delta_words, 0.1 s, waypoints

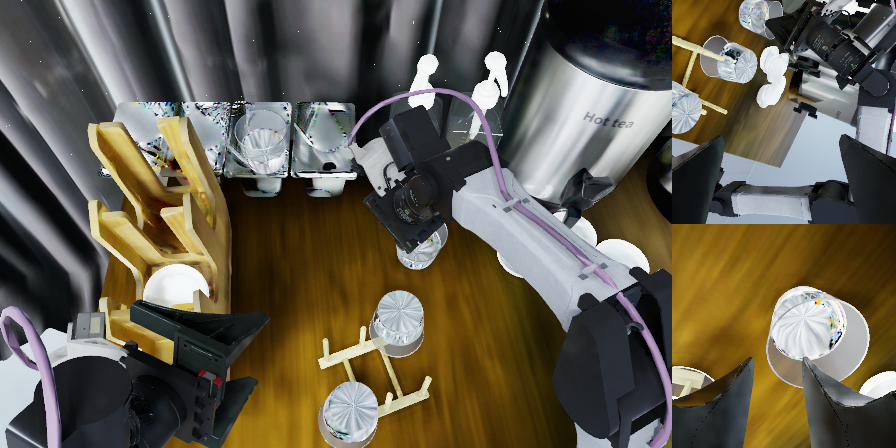R 112 704 398, -19 92 33, 73 -9 67, 35. L -90 512 154, 36 50 79, 20 -86 46, 87. Camera 812, 0 86 51, 100 0 0

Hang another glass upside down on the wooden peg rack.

R left 4 down 5 away 2 tipaway 1 ccw 2 tipright 1 close 1 L right 0 tipaway 0 open 1
